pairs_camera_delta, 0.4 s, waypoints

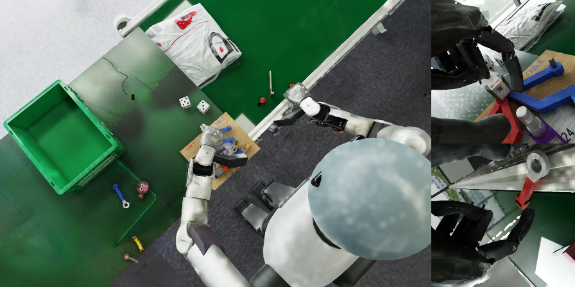R 349 -184 1308, 27 -4 96, -62 -77 15, 54, tips 96 90 104, 39 160 136, 15 103 70, -4 109 76, -20 105 68. L 22 10 1163, 0 15 99, -31 94 -14, 25, tips 94 -107 96, 40 -141 133, 15 -102 70, -3 -112 70, -17 -107 70. Camera 1236, -1 -18 -98

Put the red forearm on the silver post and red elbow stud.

R: position x=-1 y=+0 z=+7 rotation rx=+1.2 ry=-0.1 rz=+0.4 grip=-13 thumb thumb_x=+0 thumb_y=+1 thumb_z=+0 index index_x=+0 index_y=-3 index_z=+0 | L: position x=+0 y=+0 z=+0 rotation rx=+0.0 ry=-0.1 rz=+0.0 grip=+5 thumb thumb_x=+0 thumb_y=+0 thumb_z=+0 middle middle_x=+0 middle_y=+0 middle_z=+0
